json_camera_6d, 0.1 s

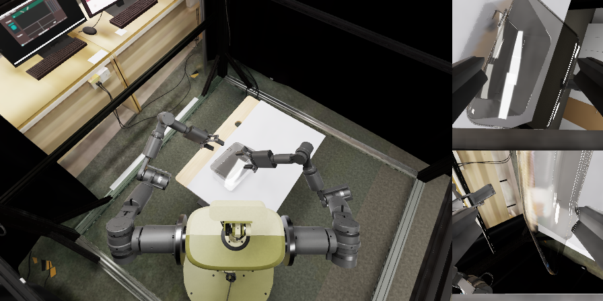R 74 51 1307, -72 5 69, 47 77 44, 78. L -40 -20 1355, 77 39 50, 62 -29 -73, 78. Camera 1387, 1 -46 -89
{"right": {"position": [0.074, 0.051, 1.307], "rotation": [0.506, -0.640, 0.579, 0.468, 0.767, 0.439], "gripper": 0.078}, "left": {"position": [-0.040, -0.020, 1.355], "rotation": [0.144, -0.875, 0.462, 0.618, -0.285, -0.733], "gripper": 0.078}}

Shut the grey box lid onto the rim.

{"right": {"position": [0.079, 0.061, 1.317], "rotation": [0.502, -0.645, 0.576, 0.476, 0.763, 0.438], "gripper": 0.078}, "left": {"position": [-0.038, -0.014, 1.364], "rotation": [0.146, -0.875, 0.462, 0.618, -0.284, -0.733], "gripper": 0.078}}
